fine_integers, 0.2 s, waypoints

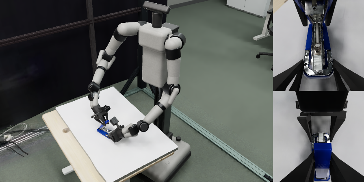R 462 -66 84, -1 64 -77, 100 2 0, 23. L 461 -20 18, 0 -83 -56, -100 1 -1, 55. Base. Camera 1397 919 1255, -65 -51 -56, -62 78 0
46213,-6571,8372,-18001,-18313,-6494,2331,46094,-1998,1794,16292,-16458,8683,5530,0,0,0

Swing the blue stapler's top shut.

46221,-5668,7090,-18025,-18263,-6452,2185,46087,-2005,1794,16318,-16462,8683,1563,0,-1,0
